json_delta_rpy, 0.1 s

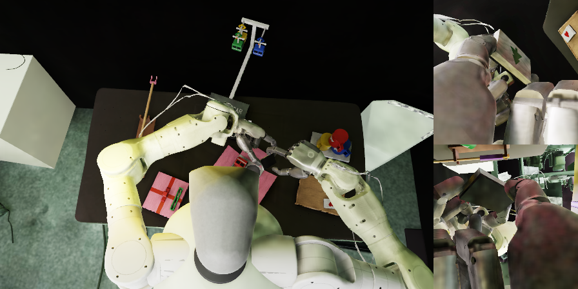R 329 -159 281, 11 73 -67, -79 -35 -51, 44, tips -35 -70 202, -32 -121 202, -15 -76 100, 4 -80 92, 22 -87 79. L 341 -130 270, -78 -38 -49, 58 -73 -37, 56, tips -40 73 198, -40 141 198, -12 79 98, 5 80 91, 25 86 80. Camera 5 4 1310, 34 2 -94, 4 -100 -1

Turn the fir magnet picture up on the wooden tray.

{"right": {"position": {"x": -1.9, "y": -12.2, "z": 9.7}, "grip": 0.49}, "left": {"grip": 0.13}}
